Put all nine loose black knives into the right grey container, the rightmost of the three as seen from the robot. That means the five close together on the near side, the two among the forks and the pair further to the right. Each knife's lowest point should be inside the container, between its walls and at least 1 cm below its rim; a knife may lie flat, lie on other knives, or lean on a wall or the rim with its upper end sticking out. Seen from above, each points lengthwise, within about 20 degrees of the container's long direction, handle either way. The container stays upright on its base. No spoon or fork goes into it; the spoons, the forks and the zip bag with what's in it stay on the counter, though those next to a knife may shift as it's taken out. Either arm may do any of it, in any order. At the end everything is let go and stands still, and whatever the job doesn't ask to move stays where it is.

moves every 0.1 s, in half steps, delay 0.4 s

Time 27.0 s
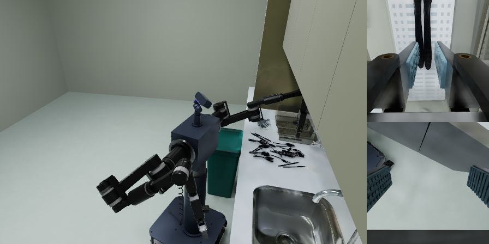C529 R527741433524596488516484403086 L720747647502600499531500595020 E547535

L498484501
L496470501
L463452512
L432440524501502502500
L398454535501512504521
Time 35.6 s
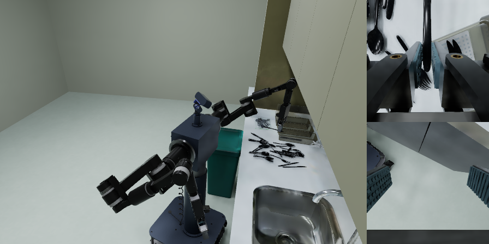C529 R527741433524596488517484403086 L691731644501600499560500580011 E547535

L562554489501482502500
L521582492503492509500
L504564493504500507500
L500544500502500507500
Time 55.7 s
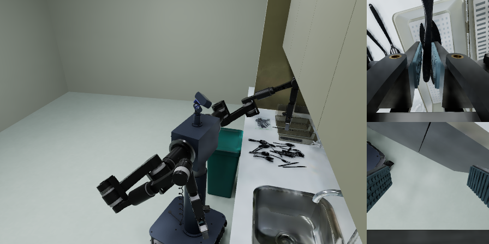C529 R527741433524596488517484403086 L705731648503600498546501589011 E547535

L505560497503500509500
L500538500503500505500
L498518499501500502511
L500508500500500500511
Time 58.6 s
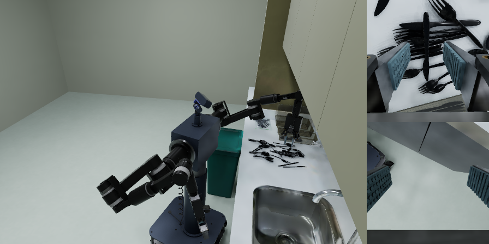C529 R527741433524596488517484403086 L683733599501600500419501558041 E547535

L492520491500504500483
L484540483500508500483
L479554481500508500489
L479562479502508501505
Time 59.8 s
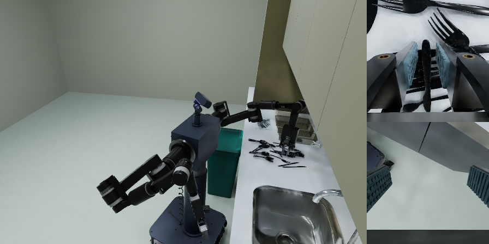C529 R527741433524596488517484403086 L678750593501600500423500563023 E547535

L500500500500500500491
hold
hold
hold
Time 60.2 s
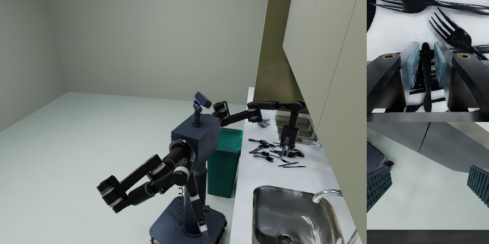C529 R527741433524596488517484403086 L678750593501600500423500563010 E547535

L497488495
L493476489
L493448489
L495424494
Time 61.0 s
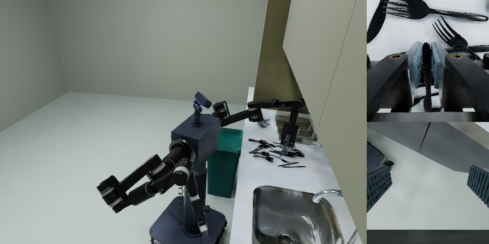C529 R527741433524596488517484403086 L677741592501600500422501563011 E547535

hold
hold
L505500512500508500500
L511498526500516500500
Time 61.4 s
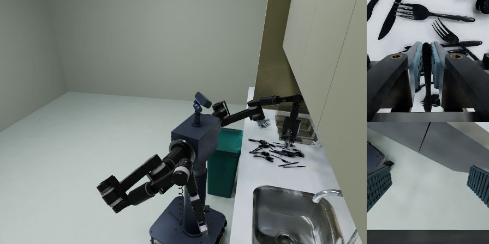C529 R527741433524596488517484403086 L677735591501600500422501563011 E547535

L522498559500534500500
L531496584500550500500
L540496604500560500500
L546494620500570500500
L548494627499570502500
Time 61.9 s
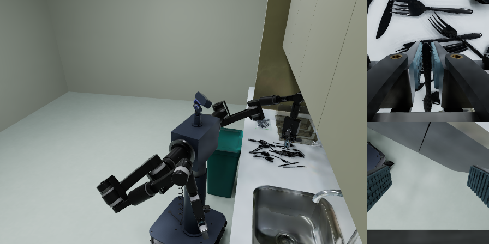C529 R527741433524596488516484403086 L679735597501600500434501575011 E547535

L548494627499570502500
L547498622498570499500
L547502624498568499500
L531536586500544500500
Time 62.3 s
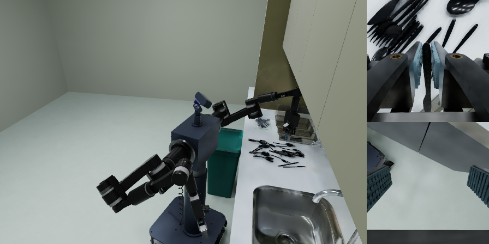C529 R527741433524596488516484403086 L688734621501600500481500598011 E547535

L516570544500520500500
L507562519500510500500
L502542507
L500520500500500500512
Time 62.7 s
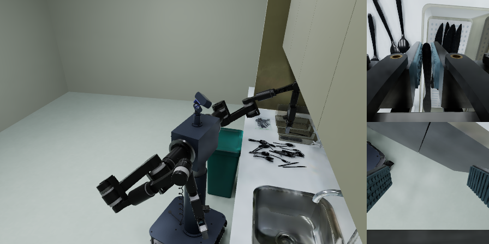C529 R527741433524596488516484403086 L697736646501600500527500596011 E547535

L500508500500498500512
L498502499500500500510
hold
hold
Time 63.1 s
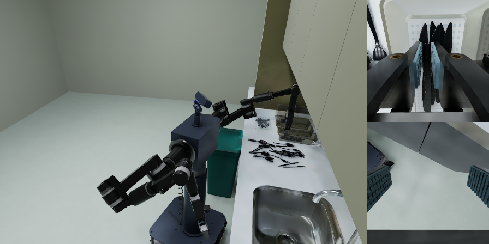C529 R528741433524596488517484403086 L698746649501600500532500595012 E547535

hold
hold
L500488500
L500474500
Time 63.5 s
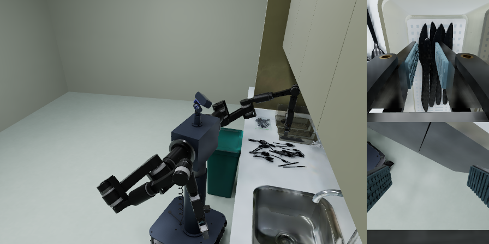C529 R528741433524596488517484403086 L698746648501600500532500595021 E547535

L498444493500498500500
L496422486500496500500
L479448437500486500521
L462482392500478500521
L454498377500478500515
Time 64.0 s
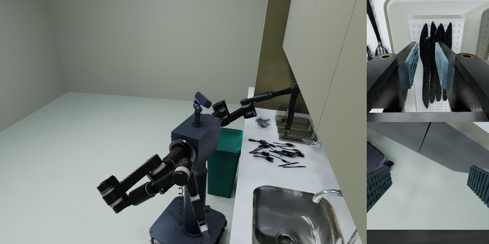C529 R528741433524596488517484403086 L698740648501600500531500595021 E547535

L454502377500476500500
L456504376500478500500
L454506375500478500500
L454506375500478500500
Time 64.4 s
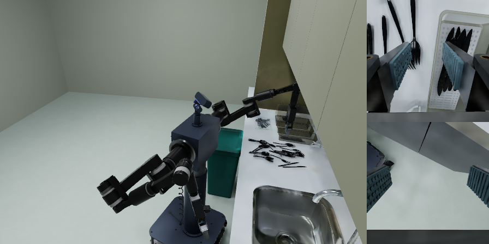C529 R528741433524596488517484403086 L691733630500600499516500599041 E547535

L454504375500478500500
L454506377502476501500
L454506377502476501500
L458504391500480500500
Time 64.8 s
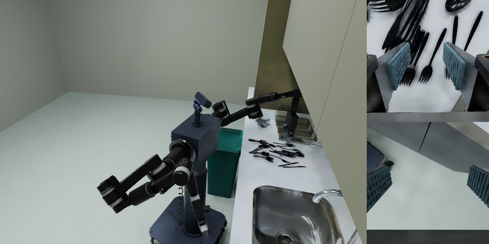C529 R528741433524596488517484403086 L681734603501600499497501600041 E547535

L465504408500484500500
L475504436500488500500
L483502459500494500500
L493500481
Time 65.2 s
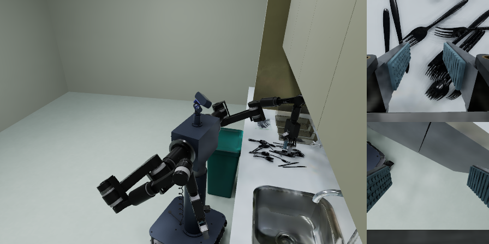C529 R528741433524596488517484403086 L672735578501600500479500598041 E547535

L499500496
hold
hold
hold
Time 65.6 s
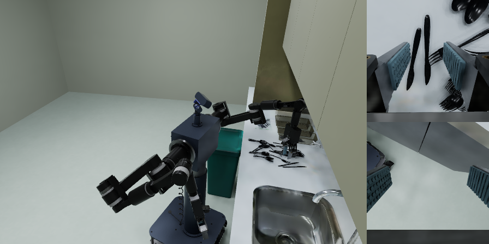C529 R527741433524596488516484403086 L668735568500600500473500596041 E547535

hold
L519520487500510500489
L537538473500520500489
L544554465500524500492
L549564462501524498500
L533556474501516498500
L514540488502508501500
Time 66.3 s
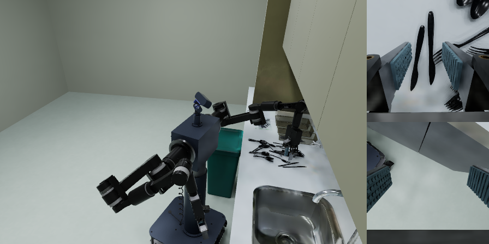C529 R527741433524596488516484403086 L673739566500600499481501598027 E547535

L506526495
L501516496
L501508498
L500504500
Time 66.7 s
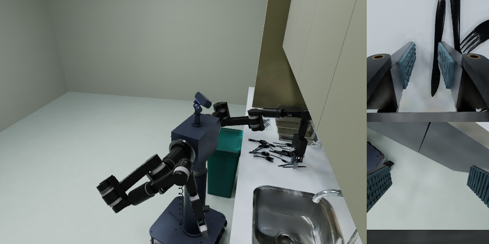C529 R527741433524596488516484403086 L680750561501600500494500600028 E547535

L501502490
L501502477
L498488485
L499474498
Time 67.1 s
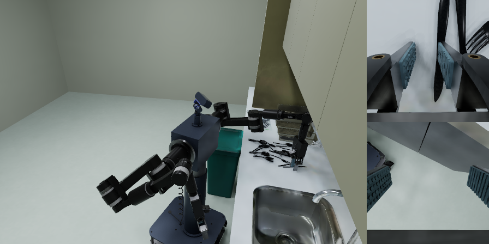C529 R527741433524596488516484403086 L680752560501600500494500600028 E547535

L490452514500500500514
L482436526500500500514
L486448525498500499510
L490468518
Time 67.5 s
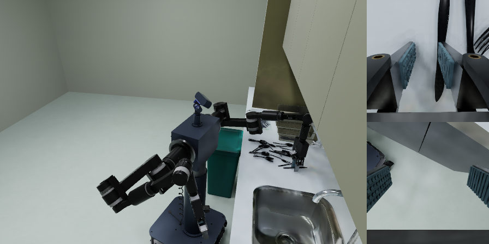C529 R527741433524596488517484403086 L681750558501600500494500600028 E547535

L497484510
L501496502
hold
hold
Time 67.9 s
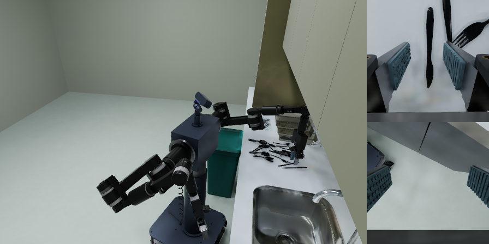C529 R527741433524596488516484403086 L677740562501600499494501600041 E547535

hold
L490524499500500494483
L482550499498500485483
L486560504498500487489
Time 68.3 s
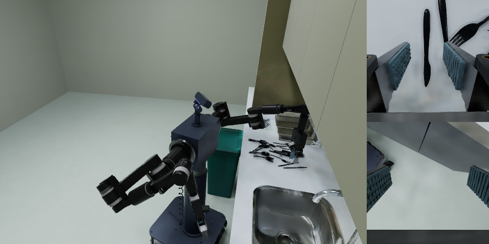C529 R527741433524596488516484403086 L677739562501600499494501600041 E547535

L493558504498500493505
L498536501
L499516502
L500508500
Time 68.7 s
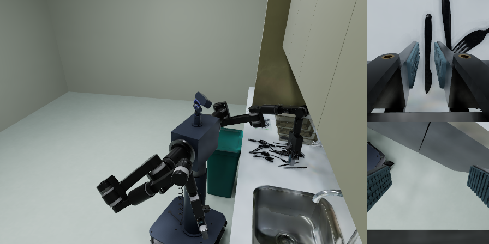C529 R527741433524596488516484403086 L674747562508600499494502600020 E547535

L500506500
L500502500500500500487
L500500500500500500487
L500502500500500500491
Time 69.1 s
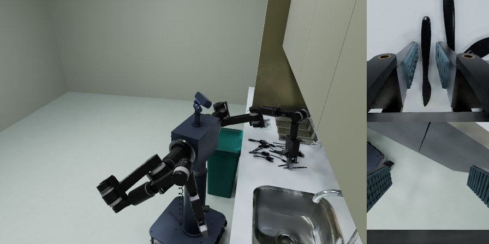C529 R527741433524596488516484403086 L674752562509600498493503600022 E547535

hold
hold
hold
L500486500
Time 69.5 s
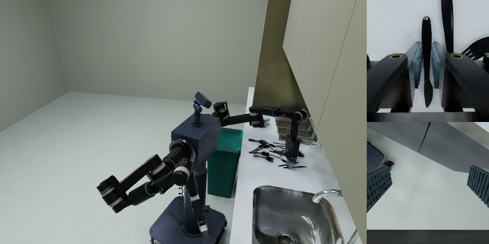C529 R528741433524596488517484403086 L674752563509600498493503600011 E547535

L500472500502500501500
L501446498504500499500
L501426498
L499442498
L498460499
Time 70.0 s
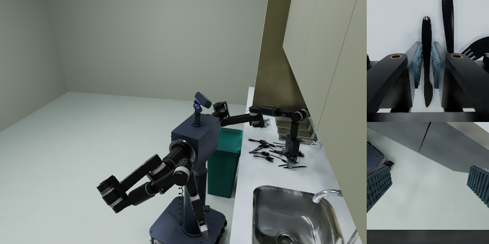C529 R528741433524596488517484403086 L675750563509600498493502600011 E547535

L498482499
L500494500
hold
hold
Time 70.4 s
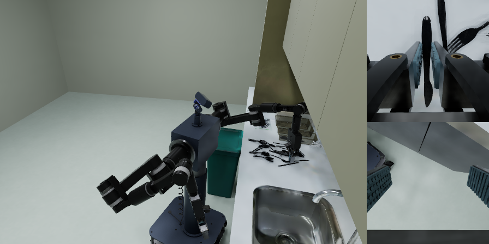C529 R528741433524596488517484403086 L674738563510600500493501600011 E547535

L504500514
L511500526502502501500
L521498561502508501500
L530498588500512500500
L544496613499512502500
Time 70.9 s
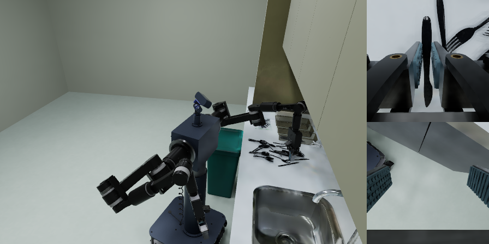C529 R527741433524596488517484403086 L675737563510600500493501600011 E547535

L548496627499514502500
L548496633498514499500
L548496633498514499500
L547496629500514500500
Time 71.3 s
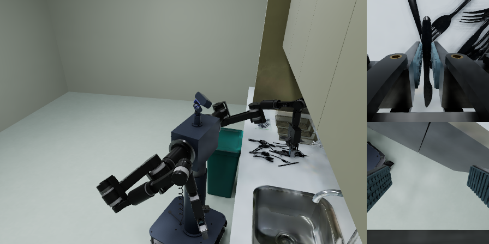C529 R527741433524596488516484403086 L680737579509600500503500600011 E547535

L547496631500512500500
L547496631500514500500
L546496633500514500500
L545500630500512500500
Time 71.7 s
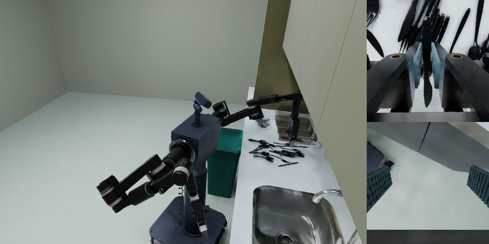C529 R527741433524596488516484403086 L691736607509600498515500599011 E547535

L545502628500512500500
L533534593500508500500
L519566556499504502500
L508562528
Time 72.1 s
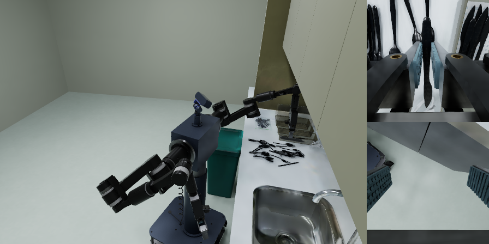C529 R527741433524596488516484403086 L700736635509600498528499596011 E547535

L502542509
L498522501500500500511
L500508500500500500511
L500502500500500500509
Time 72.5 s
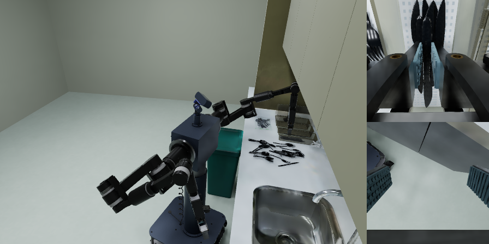C529 R528741433524596488517484403086 L705745651508600498531500595011 E547535

hold
hold
hold
L500486500
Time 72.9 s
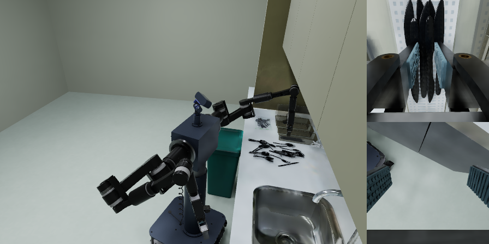C529 R528741433524596488517484403086 L705748650508600498532499595020 E547535

L500472500
L497440495502498507500
L495414490504498514500
L475440438503488511522
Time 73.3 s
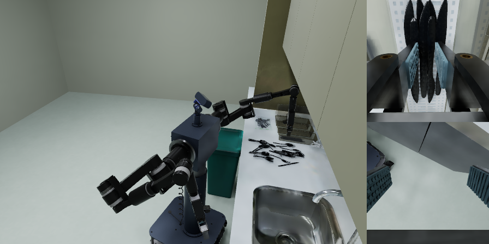C529 R528741433524596488517484403086 L705747650508600498531500595020 E547535

L454474390503476505522
L446494375501478502516
L445502377500478500500
L445506377500476500500
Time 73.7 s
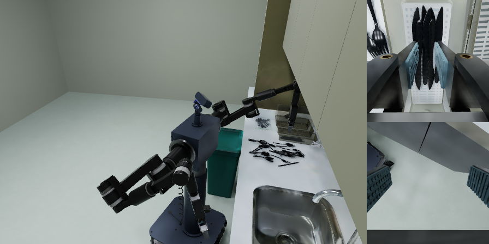C529 R528741433524596488517484403086 L703734645502600499525500597026 E547535

L449506378500476500500
L446504375500478500500
L446504375500478500500
L446504375500476500500
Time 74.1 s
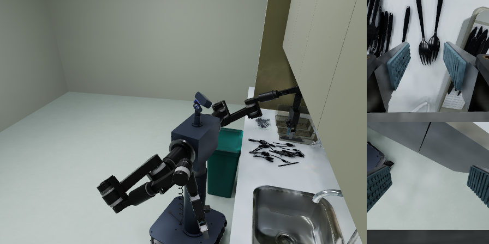C529 R528741433524596488517484403086 L691733619501600500505500600041 E547535

L446506375500476500500
L451504391500480500500
L455504401500482500500
L470504433500488500500
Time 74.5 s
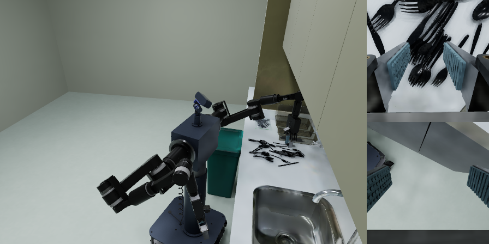C529 R528741433524596488517484403086 L680734592501600500486500599041 E547535

L481502459500494500500
L493500483
L497500495
hold
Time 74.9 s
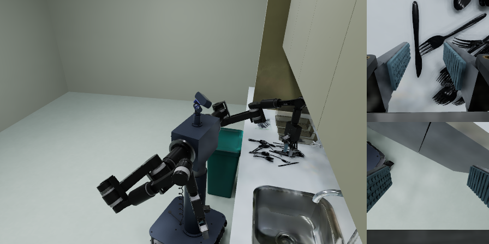C529 R527741433524596488517484403086 L671735572501600500473501596041 E547535

hold
L496522499501500496482
L492540498502500492482
L492556500501500490488
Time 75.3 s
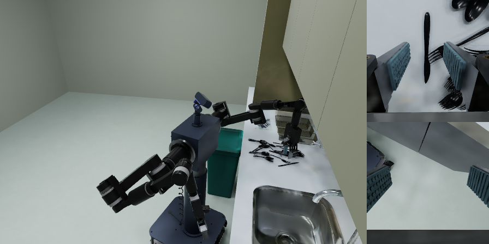C529 R527741433524596488516484403086 L670735569501600500472501596041 E547535

L492564500499500489505
L494556500500502492500
L498542501
L500526500
